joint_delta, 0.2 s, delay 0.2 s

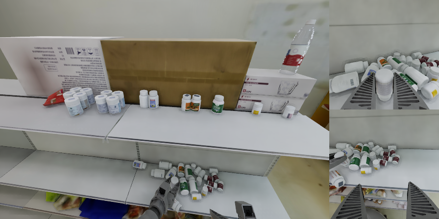R joints -100 0 6 -135 2 -44 5, 351 -258 130, 67 1 -74, -1 -100 -2, 119. L joints 58 2 24 -60 3 -16 -3, 537 -37 72, 82 -43 -37, -46 -89 0, 47. Base. Camera 59 24 855, 86 0 -50, 0 -100 0

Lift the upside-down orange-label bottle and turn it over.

L550516497361502582497455
